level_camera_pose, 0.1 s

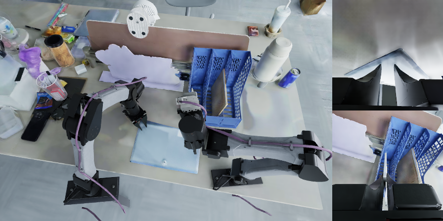R 93 618 393, 3 6 100, 96 -27 -2, 4. L -132 858 408, 13 98 -14, 79 -2 62, 25. Camera 874, -1 86 50, 100 2 0
R523655348503506600596473498004 L467714352513598486579498562025

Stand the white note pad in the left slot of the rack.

R526653355504504600599485496000 L467718350511598483579502562025
